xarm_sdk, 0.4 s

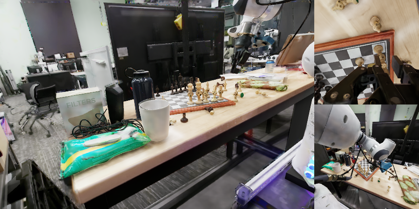R 384 -147 158, 9 29 -95, -85 52 8, 27. Camera -70 582 273, 82 -48 -31, -53 -84 -9
arm.set_servo_cartesian([384.1, -147.3, 157.9, 175.4, 17.3, -122.7])
arm.set_gripper_position(261)

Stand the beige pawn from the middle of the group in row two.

arm.set_servo_cartesian([372.8, -153.5, 132.2, 178.9, 2.4, -132.9])
arm.set_gripper_position(269)
